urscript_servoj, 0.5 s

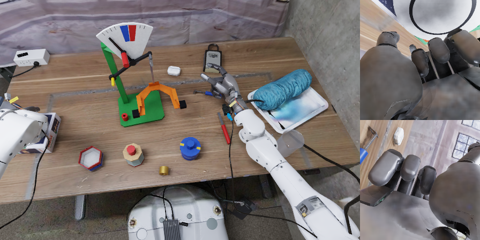R joints -49 -30 -22 -78 34 15 -2, 661 -176 155, 48 87 9, -81 41 41, 95, tips -58 -112 236, -58 -226 234, -14 -136 142, 7 -136 145, 23 -142 130. L joints 32 54 29 -96 -41 68 47, 616 511 96, 48 -5 -88, 9 100 -1, 29, tips -36 145 230, -37 185 232, -12 139 144, 10 141 147, 28 145 133. Camera 98 -4 788, 50 -7 -86, -13 -99 0
servoj([-0.8513, -0.5158, -0.3811, -1.3654, 0.5948, 0.2569, -0.0280]) # right
rq_move(0) # right
set_thumb([-0.058, -0.112, 0.236]) # right
set_index([-0.058, -0.226, 0.234]) # right
set_middle([-0.014, -0.136, 0.142]) # right
set_ring([0.007, -0.136, 0.145]) # right
set_little([0.023, -0.142, 0.130]) # right
servoj([0.5549, 0.9379, 0.5102, -1.6668, -0.7096, 1.1833, 0.8256]) # left
rq_move(177) # left
set_thumb([-0.036, 0.145, 0.230]) # left
set_index([-0.037, 0.185, 0.232]) # left
set_middle([-0.012, 0.139, 0.144]) # left
set_ring([0.010, 0.141, 0.147]) # left
set_little([0.028, 0.145, 0.133]) # left

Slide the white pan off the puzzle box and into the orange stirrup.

servoj([0.5339, 0.9276, 0.5354, -1.6365, -0.6945, 1.1813, 0.8194]) # left
rq_move(179) # left
